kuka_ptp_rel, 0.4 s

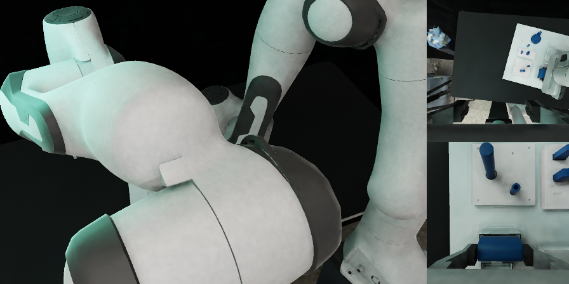R joints 20 22 9 -147 -17 169 16, 366 -16 46, 1 0 -100, 96 -27 1, 57. L joints 1 -39 -1 -158 0 120 45, 332 249 330, 2 1 -100, 0 -100 -1, 78. Camera -301 328 961, 61 -32 -72, -46 -89 0

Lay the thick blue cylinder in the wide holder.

R: PTP_REL {A1 0.28, A2 0.66, A3 -0.42, A4 0.28, A5 -0.28, A6 0.40, A7 0.15}
R: GRIP(15.8)
